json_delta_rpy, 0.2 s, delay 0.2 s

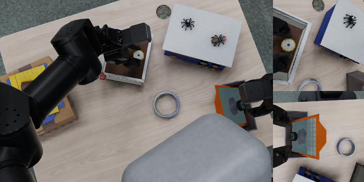R 200 -298 132, 2 25 -97, 99 -12 -1, 43. L 441 -50 63, -9 -46 -88, -98 19 0, 33. Camera 157 50 1233, 15 -5 -99, -31 -95 0

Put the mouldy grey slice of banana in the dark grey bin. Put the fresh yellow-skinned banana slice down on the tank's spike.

{"right": {"grip": 0.47}, "left": {"position": {"x": -0.5, "y": -0.5, "z": 0.4}, "grip": 0.28}}
